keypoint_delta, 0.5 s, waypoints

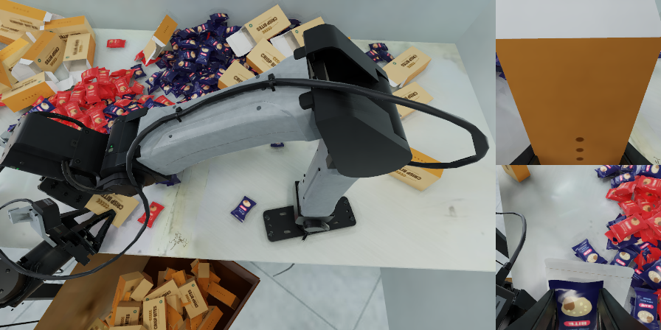R -314 425 189, -75 62 24, 36 7 93, 29. L -293 532 148, 55 24 80, 81 -38 -45, 40. Camera 599, 0 90 43, 100 0 0

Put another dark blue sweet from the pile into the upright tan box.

R503518497501499501495500491 L500500500496501502504498498
